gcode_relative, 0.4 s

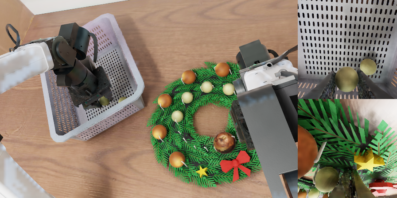R 265 -81 31, -5 37 -93, -92 -37 -10, 0. L 342 288 62, 7 7 -99, 59 -81 -1, 27. Camera -2 -201 699, 43 44 -79, 21 -90 -39

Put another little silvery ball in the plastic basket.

T1 G91 G1 X0.0 Y0.0 Z-0.6
T2 G91 G1 X0.2 Y-0.5 Z0.3 A0.3 B0.0 C-0.1 S39.7
